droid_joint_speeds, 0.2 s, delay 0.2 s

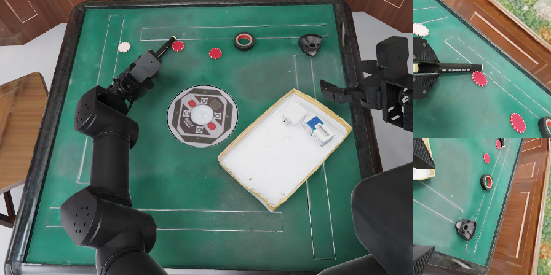R joints 3 -14 -9 -146 -33 83 -11, 477 -231 118, 80 13 -59, 16 -99 0, 108. L joints -55 26 -49 -43 -3 2 -27, 745 204 26, 76 -34 -56, -65 -44 -61, 15. Camera 75 197 848, 43 -9 -90, -31 -95 -6

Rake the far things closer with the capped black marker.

[0.00, 0.00, 0.00, 0.00, 0.00, 0.00, 0.00, 0.00, 0.01, 0.04, -0.04, 0.05, -0.01, -0.30, -0.11, 1.00]
